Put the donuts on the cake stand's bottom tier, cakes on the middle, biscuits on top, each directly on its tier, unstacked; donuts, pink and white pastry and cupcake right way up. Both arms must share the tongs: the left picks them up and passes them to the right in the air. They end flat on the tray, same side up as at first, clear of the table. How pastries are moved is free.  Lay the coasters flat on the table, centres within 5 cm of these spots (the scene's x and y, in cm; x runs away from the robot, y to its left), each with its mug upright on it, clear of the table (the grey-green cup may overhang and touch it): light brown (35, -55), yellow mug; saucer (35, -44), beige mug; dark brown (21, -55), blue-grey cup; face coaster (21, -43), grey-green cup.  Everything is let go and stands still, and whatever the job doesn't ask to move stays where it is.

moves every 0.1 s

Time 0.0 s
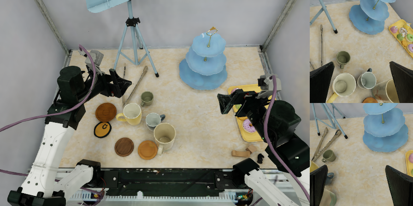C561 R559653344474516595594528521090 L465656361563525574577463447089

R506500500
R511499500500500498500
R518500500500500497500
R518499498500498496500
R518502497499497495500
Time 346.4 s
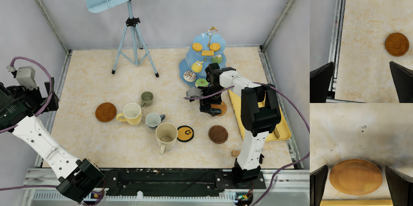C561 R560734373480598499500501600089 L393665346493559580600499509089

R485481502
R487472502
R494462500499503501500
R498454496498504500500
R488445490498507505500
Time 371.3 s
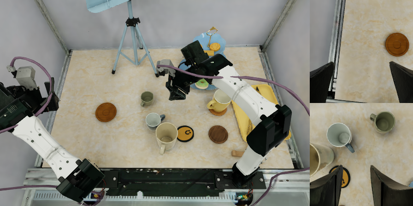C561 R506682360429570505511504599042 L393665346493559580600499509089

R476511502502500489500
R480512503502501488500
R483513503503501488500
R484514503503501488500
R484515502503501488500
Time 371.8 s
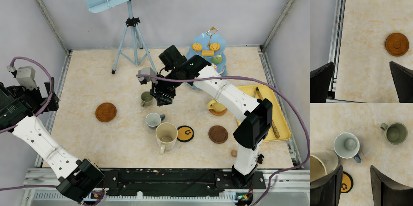C561 R494686356436577498502504600042 L393665346493559580600499509089

R488515504503502489500
R491514507504502490500
R493515508504502491500
R494515508504503492500
R495517509504503493500
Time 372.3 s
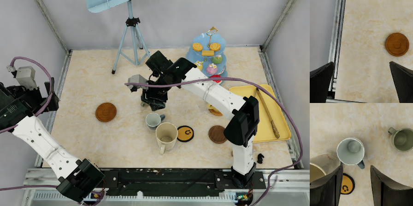C561 R489691353443582495498504600042 L393665346493559580600499509089

R495519509504503494500
R497521511505503495500
R498523512505504496500
R500520513505504497500
R501521513505504497500
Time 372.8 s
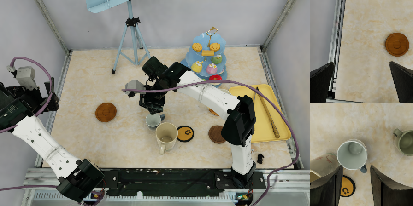C561 R487696351446584494496505600042 L393665346493559580600499509089

R500518514505505498500
R500516514505504498500
R501515514505504498500
R501514513505504499500
R502516513505504498500
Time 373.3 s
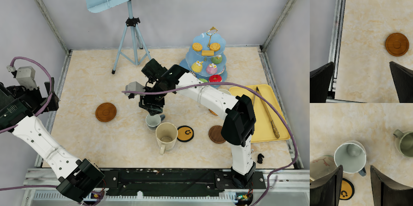C561 R487700352447584494497505600042 L393665346493559580600499509089

R503516512505504498500
R502513513505504499500
R501513513505504499500
R502509513505504499500
R502506513505504499500
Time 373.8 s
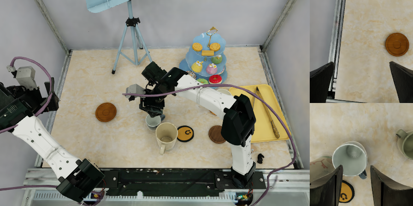C561 R487703352447584494497505600042 L393665346493559580600499509089

R502505513505504499500
R503506512505504498500
R503506512505504498500
R503506512505504498500
R503506512505504498500
R503506512505504498500
R503505510504504499500
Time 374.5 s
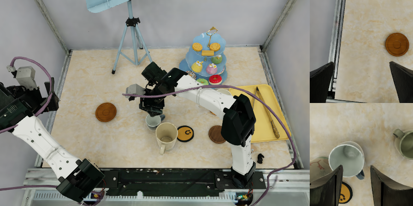C561 R487704353447585497498502600042 L393665346493559580600499509089

R503503508503503499500
R502500505
R501498504
R501497503
R501497503
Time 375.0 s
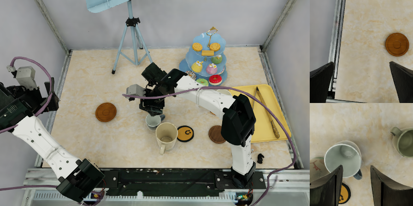C561 R487705354448586499499501600042 L393665346493559580600499509089

R501497503
R501497502
R501497502
R501497502
R501497502
R501497502
R501497502
R501497502
R501497502
R501497502
R500497502
R498504502
R497510503
R496518504
R497527503
R498529502
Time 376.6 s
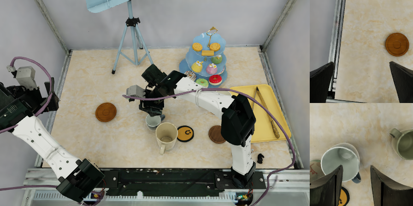C561 R487708355447585500500500600042 L393665346493559580600499509089

R498528502
R498526502
R498525502
R499521502
R499520502
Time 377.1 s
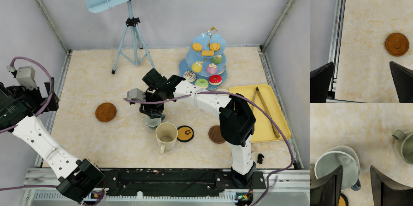C561 R486713355447585501500499600042 L393665346493559580600499509089

R499520501
R501521500
R501523500498500498500
R501523500498500498500
R501522500498500498500
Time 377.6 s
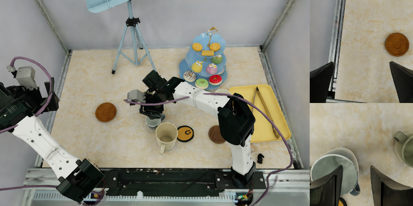C561 R486716355446584501500499600042 L393665346493559580600499509089

R501519500498500498500
R501516500498500498500
R502514500498500498500
R502514499498500498500
R502514499497500498500
R503514499497500497500
R503514499497500497500
R503514499497500498500
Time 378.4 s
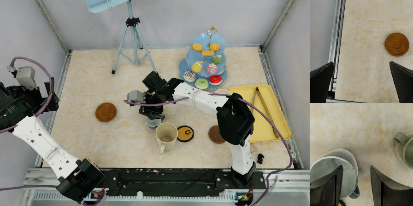C561 R486717356446584501500498600042 L393665346493559580600499509089

R503513499498500498500
R502513499498500498500
R502513498498500498500
R502512499498500498500
R502512498497500498500
R503512498497500498500
R502512498498500498500
R502512498498500498500
R503512498497500498500
R503512498497500498500
R503512498498500498500
R503512498498500498500
R503512498498500498500
R502511499498500498500
